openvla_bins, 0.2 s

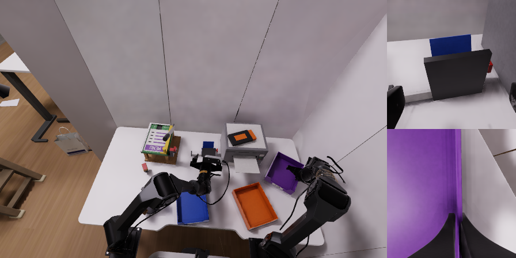R 549 265 971, 8 49 87, 82 47 -34, 3. L 75 155 1011, 15 -50 85, 99 15 -9, 100. Camera 972, 2 -62 -79

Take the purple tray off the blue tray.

128 131 131 128 128 128 0 127 128 127 128 128 129 255
